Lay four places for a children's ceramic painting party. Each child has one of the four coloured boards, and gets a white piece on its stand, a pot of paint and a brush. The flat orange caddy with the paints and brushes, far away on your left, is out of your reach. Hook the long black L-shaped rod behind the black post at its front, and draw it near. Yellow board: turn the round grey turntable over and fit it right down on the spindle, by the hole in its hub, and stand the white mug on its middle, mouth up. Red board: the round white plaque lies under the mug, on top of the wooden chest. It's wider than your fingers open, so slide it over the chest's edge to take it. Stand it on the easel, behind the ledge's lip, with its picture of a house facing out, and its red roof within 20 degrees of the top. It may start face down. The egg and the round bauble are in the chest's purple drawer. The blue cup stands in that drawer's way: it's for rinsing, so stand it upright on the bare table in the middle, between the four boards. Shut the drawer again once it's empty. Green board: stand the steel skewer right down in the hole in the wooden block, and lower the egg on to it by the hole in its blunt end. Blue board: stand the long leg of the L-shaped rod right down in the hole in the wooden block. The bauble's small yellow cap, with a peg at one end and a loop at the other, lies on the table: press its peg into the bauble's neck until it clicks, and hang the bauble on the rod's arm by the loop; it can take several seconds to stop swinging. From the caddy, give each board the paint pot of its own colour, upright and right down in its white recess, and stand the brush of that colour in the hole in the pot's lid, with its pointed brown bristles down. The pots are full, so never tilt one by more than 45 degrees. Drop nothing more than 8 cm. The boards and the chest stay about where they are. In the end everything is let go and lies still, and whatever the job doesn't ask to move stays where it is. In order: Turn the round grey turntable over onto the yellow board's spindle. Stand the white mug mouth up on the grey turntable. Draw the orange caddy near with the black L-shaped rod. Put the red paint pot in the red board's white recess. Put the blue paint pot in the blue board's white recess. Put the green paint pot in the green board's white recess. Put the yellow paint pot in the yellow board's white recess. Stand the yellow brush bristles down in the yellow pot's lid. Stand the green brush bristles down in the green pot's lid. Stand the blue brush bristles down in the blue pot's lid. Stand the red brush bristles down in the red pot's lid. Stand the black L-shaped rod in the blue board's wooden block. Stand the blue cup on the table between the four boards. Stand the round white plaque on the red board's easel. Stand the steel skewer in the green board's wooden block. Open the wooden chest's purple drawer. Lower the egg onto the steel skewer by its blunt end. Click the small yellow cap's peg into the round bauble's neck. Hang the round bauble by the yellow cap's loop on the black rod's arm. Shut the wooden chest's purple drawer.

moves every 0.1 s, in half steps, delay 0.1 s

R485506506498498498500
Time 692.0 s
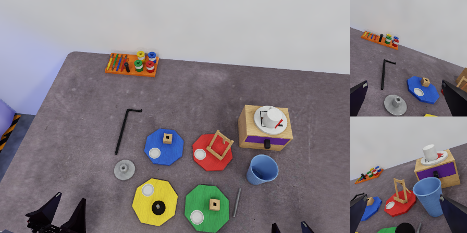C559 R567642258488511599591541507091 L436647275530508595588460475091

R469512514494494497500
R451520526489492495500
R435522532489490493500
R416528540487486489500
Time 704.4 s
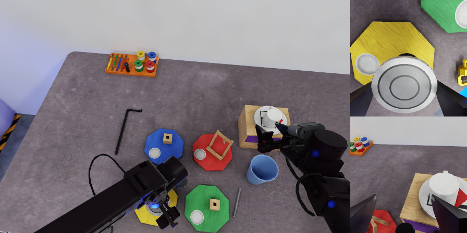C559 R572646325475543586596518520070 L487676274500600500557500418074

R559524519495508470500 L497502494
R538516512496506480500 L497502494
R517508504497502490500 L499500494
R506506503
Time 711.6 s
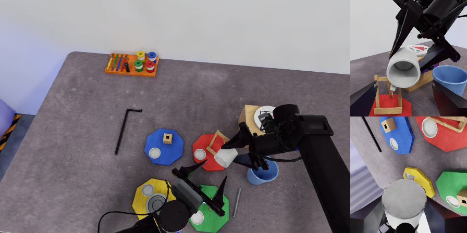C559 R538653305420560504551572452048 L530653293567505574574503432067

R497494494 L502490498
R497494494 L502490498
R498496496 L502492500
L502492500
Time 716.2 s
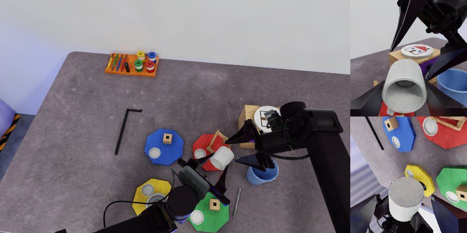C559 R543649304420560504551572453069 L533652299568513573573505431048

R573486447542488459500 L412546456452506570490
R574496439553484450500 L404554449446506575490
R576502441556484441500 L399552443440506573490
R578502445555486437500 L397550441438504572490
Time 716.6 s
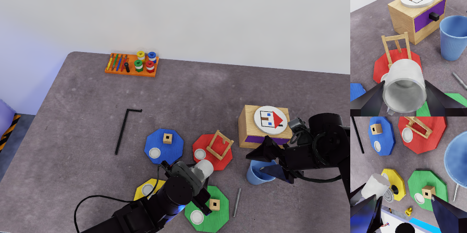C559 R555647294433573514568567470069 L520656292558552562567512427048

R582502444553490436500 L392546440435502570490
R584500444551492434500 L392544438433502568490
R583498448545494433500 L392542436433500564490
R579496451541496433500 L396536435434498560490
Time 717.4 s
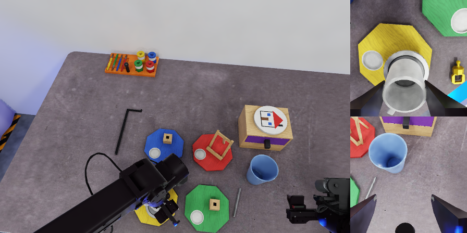C559 R582647272495584554600506500069 L488670274501600502561501421048

R514494498507500489500 L498516498
R506494499506500495500 L498506498
R502494502 L498504498
R502496502 L498504498
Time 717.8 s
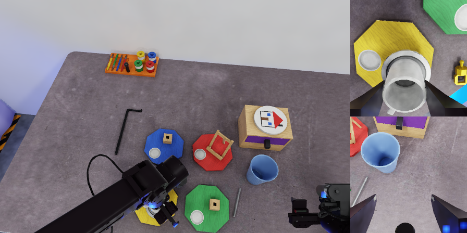C559 R584647271499583556600501501069 L487673274500600502561501421048

R502496502 L498504498
R500496502 L498504498
R500496502 L498504498
L498504498
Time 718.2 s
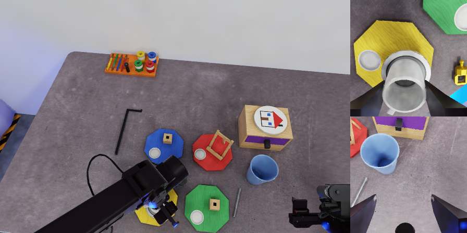C559 R584647271500582557600500500069 L487673274500600501561501421048

L498504498
L498502498
L498502498
L498502498
L498502498
L498502498498500502519
L498502498498500502519
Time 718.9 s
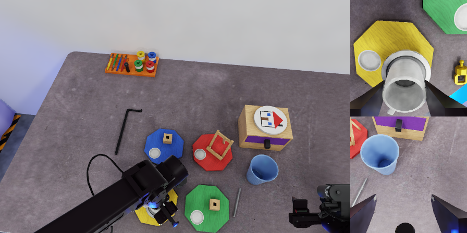C559 R584647272500582558600500500069 L487673274500600501561501420050

L498500498500500500513
L500494500
L502492502
L502494502
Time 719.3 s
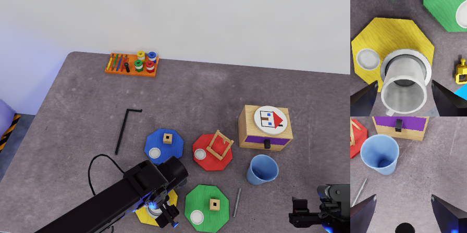C559 R584647272500582558600500500069 L487674274499600500560501420066

L502496502
L500470502
L498444502
L487418510500498500500
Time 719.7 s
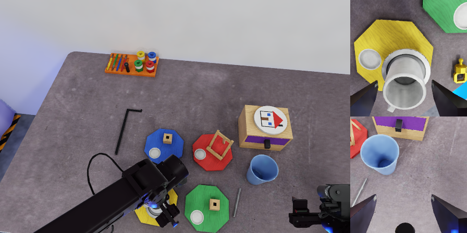C559 R584647272500582558600500500069 L487670274500600501561501420066

L476406515500498500500
L448436542515484490500
L429472564530470482500
L423518587545458475500
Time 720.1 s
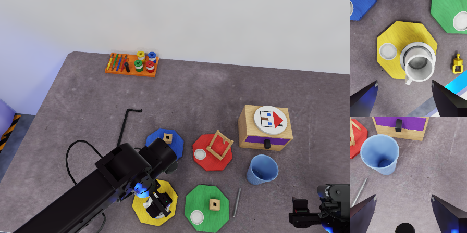C559 R584647272500582558600500500069 L481656280506600507566502425066

L430548596553454468500
L433558602556452465464
L436552606560450465464
L436548608564448464478
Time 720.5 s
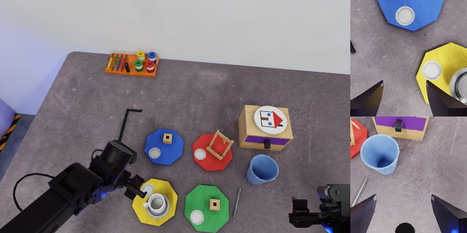C559 R584647272500582558600500500069 L465667295516591539586507449044

L434544606564448464495
L437546600557456471500
L442550593550464476500
L458544569532478484500
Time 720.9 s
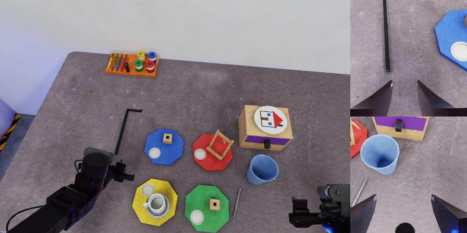C559 R584647272500582558600500500069 L452681311513569571598503479030

L471530550521488490500
L489510527513496494500
L497502510508498497500
L502496504
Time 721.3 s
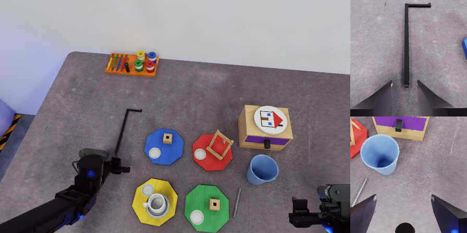C559 R584647272500582558600500500069 L446687319510560579599500487030

hold
hold
hold
hold
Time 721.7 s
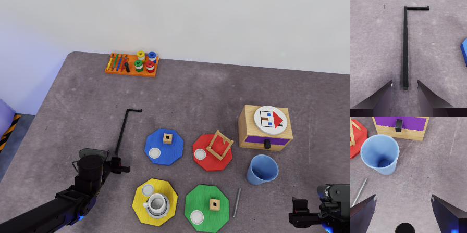C559 R584647272500582558600500500069 L447686319511559580599500486030

hold
hold
L500512514
L503522530
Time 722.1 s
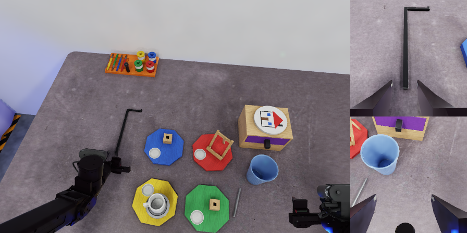C559 R584647272500582558600500500069 L447687319511559580599500487030

L505524540
L505520544
L504518538
L504516532
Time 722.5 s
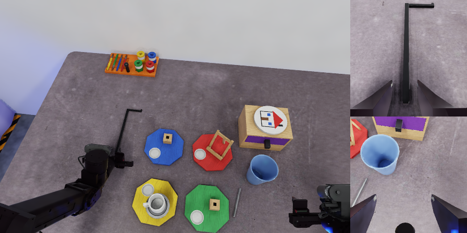C559 R584647272500582558600500500069 L447693326510560580599500488030

L504506520
L503500508
L500500502500502500470
L500500502500502500470
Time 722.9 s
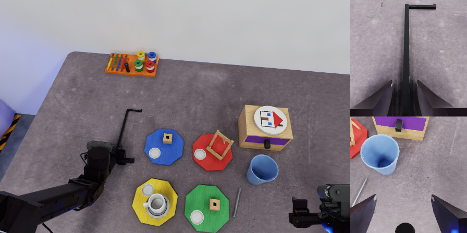C559 R584647272500582558600500500069 L448694329510559580599500488023

L500500502500502500484
L500500502500502500493
L500500502500500500493
L500500502500500500493
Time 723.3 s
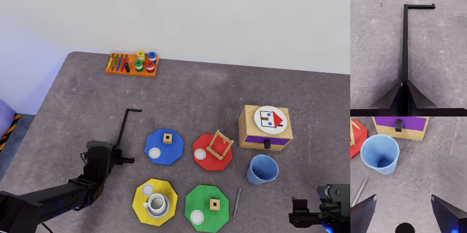C559 R584647272500582558600500500069 L448694329510559580599500487008

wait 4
L499474506
L497448510
L487434546500502500493
L478438575500504500493
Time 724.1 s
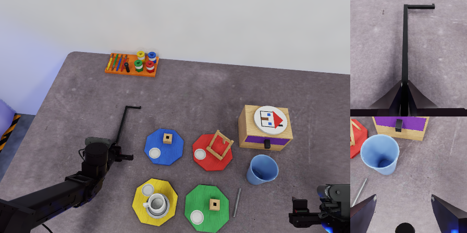C559 R584647272500582558600500500069 L447688332510559580599500487008

L470452594498506500493
L471462602496508502493
L472468608496508502493
L472472608498508500493
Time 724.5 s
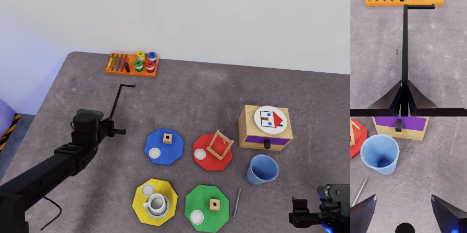C559 R584647272500582558600500500069 L441678352512558580599500485008

L470482610498508500493
L470488612498508500493
L472494608498508500493
L475498601498508500493
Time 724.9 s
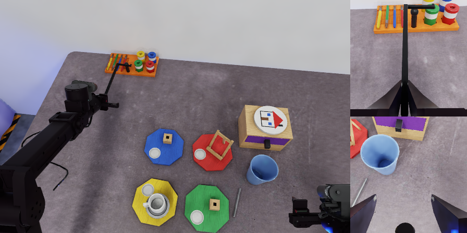C559 R584647272500582558600500500069 L435673372514558580598500482008

L484512568496506500493
L490526539496504500493
L500522518
L503510506
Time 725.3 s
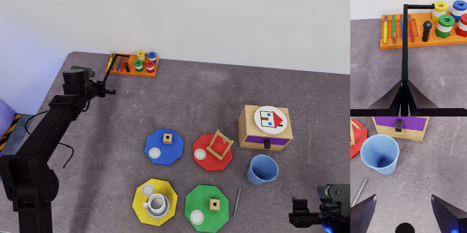C559 R584647272500582558600500500069 L431675388517559579598501479008

hold
L502496504
L502496504
L502496502
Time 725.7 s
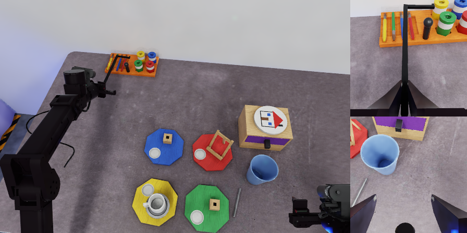C559 R584647272500582558600500500069 L431676388517559579598500479008

hold
hold
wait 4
L502522498
L502542496
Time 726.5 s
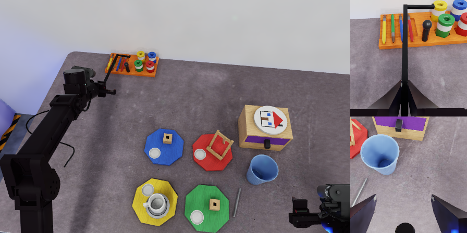C559 R584647272500582558600500500069 L431676388517559579598500478008

L502556498
L502560502
L500538498
L499516492
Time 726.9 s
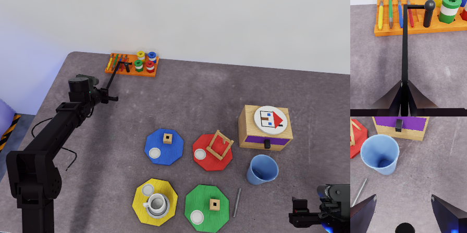C559 R584647272500582558600500500069 L431686387517559578598500478008

L499496490
L496488486
L494486485
L494486485
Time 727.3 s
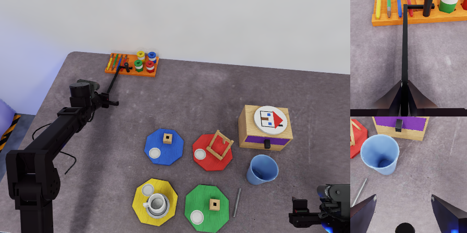C559 R584647272500582558600500500069 L431689385517560578598500478008

L494488479
L491488473
L490490461
L488492451500502500493
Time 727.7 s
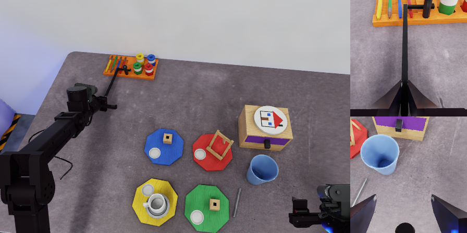C559 R584647272500582558600500500069 L430688381517559579598500479008

L488494447
L488494447
L488496447
L488496445
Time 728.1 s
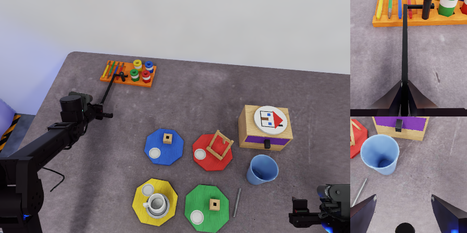C559 R584647272500582558600500500069 L427688371517559579598500478008

L488498445
L488498445
L488498445
L488498445
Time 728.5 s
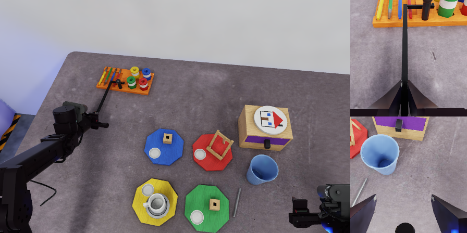C559 R584647272500582558600500501069 L425687360518558579598500478008

L488500445
L487500443
L487500443
L487500443
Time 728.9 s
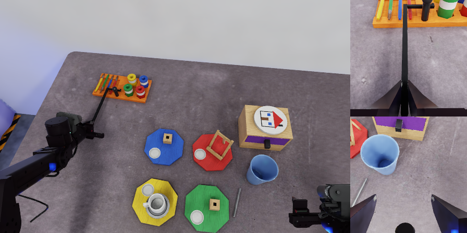C559 R584647272500582558600500501069 L422687350518558580598500478008

L487502443
L489502443
L489502443
L487502443
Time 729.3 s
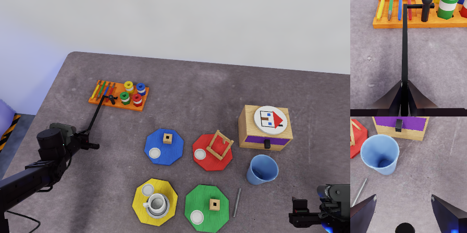C559 R584647272500582558600500501069 L420687341518558580598500478008

L487504441
L489504441
L489502441
L489504441
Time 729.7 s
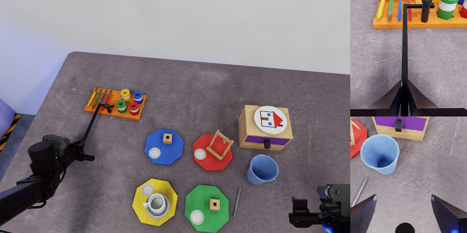C559 R584647272500582558600500501069 L418686329518557580598500478008

L489504441
L489504441
L489504441
L489504441
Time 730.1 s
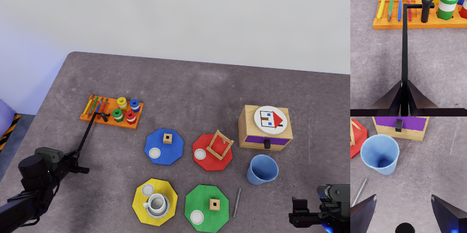C559 R584647272500582558600500501069 L415686319517557580598501478008

L489506441
L489506441
L491506441
L491508439494502499493
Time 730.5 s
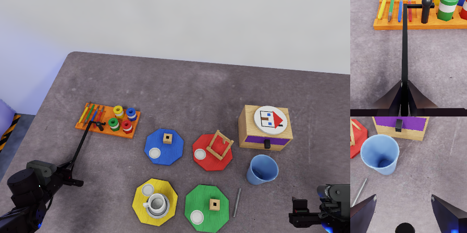C559 R584647272500582558600500501069 L413686310517557580598501478008

L491508439494502499493
L493510436494502499493
L493510436
L493510438
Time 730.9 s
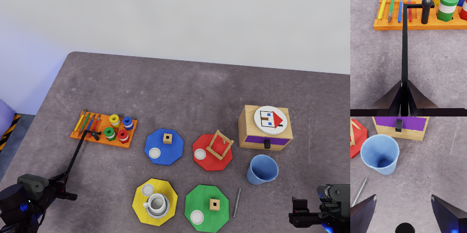C559 R584647272500582558600500501069 L410686299518557580598501478008

L496510446
L499510452
L503510470
L504510483
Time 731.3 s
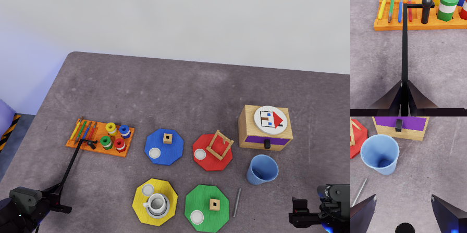C559 R584647272500582558600500501069 L408686291518557580598501478008

L505508489
L505508489
L507508489
L505508491
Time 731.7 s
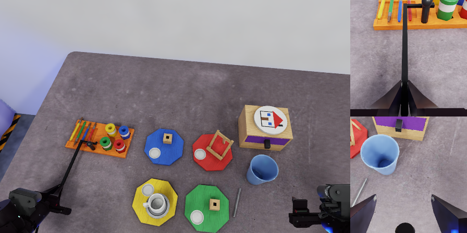C559 R584647272500582558600500501069 L408686291518557580598501478008

L505508493
L504504496
L502502496
hold
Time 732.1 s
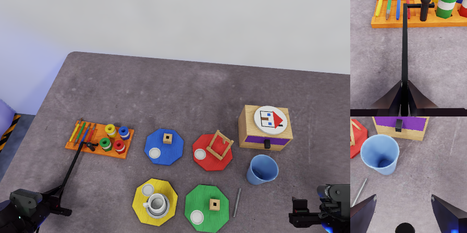C559 R584647272500582558600500501069 L409687289518558579597500478008

hold
hold
L503484510
L506468521
L504434518500502502493
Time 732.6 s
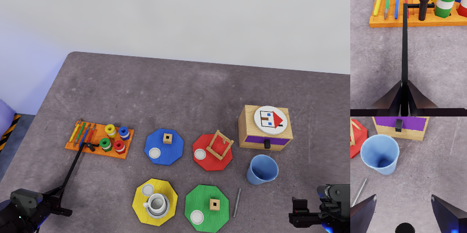C559 R584647272500582558600500501069 L409687289519559578597499477008

L499408510502502504493
L512408483496522504493
L526420459489540505493
L534486446492550501493
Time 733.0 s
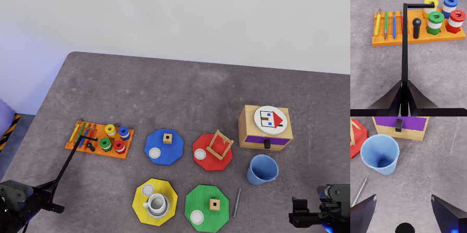C559 R584647272500582558600500501069 L410673290521561576596501472008

L538548445500550498493
L533588454506542495493
L523588471516534496493
L511570491518520500493
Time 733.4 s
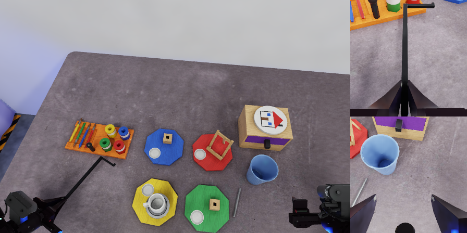C559 R584647272500582558600500501069 L417682278545564562583495444008

L501552506517512504493
L496528515512504503493
L495516513510502503493
L495504511508500501493
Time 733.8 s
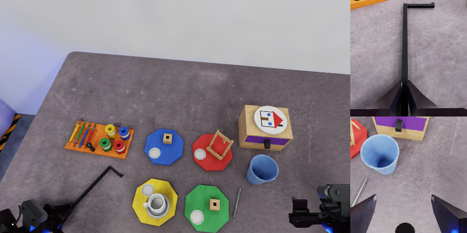C559 R584647272500582558600500501069 L418693276550561561579498439008

L495500509
L495496507
L497496506
L496496504
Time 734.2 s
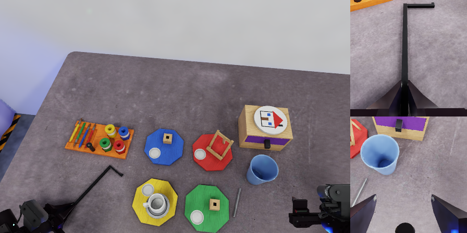C559 R584647272500582558600500501069 L418694277550560563579500438008

L496496504
L496496504
L496498504
L498498504
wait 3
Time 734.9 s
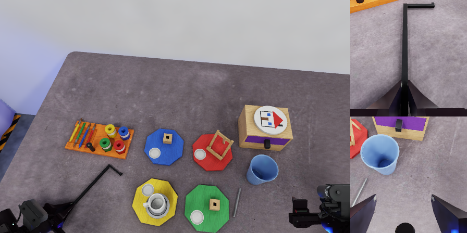C559 R584647272500582558600500501069 L418693278549559564579500439008

hold
L500500500500500500519
L500500500500500500519
L500500500500500500514
hold
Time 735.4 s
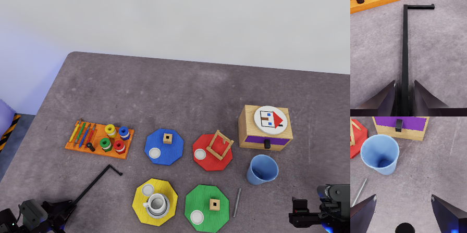C559 R584647272500582558600500501069 L418693278549559564579500439025

hold
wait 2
L504474504494500499500
L511446507490498497500
L532452531461486496500
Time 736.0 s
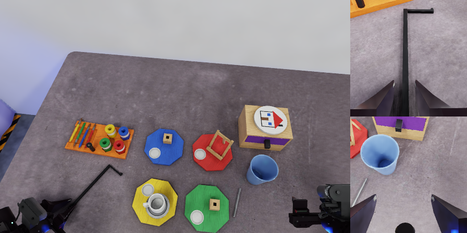C559 R584647272500582558600500501069 L418691278550560563579500438026

L554474548435476495500
L560484570424456503500
L561490576423442511500
L564488583438428521525
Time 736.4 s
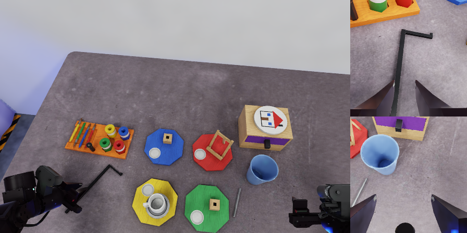C559 R584647272500582558600500501069 L430682291543579544586480452026

L564486587449422530524
L563484591474418533513
L559484590490416535500
L543486574505428530500
